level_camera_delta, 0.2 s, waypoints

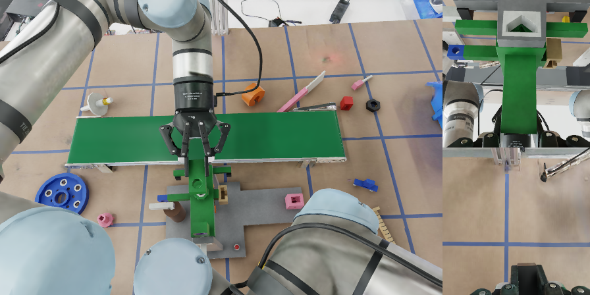R -57 600 -83, 1 96 -26, -100 0 -4, 21. L -71 517 183, 2 44 -90, 100 3 3, 33. Camera 807, -4 91 41, 100 5 0

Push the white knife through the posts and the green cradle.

R499500538500500500479 L500500500500500500467
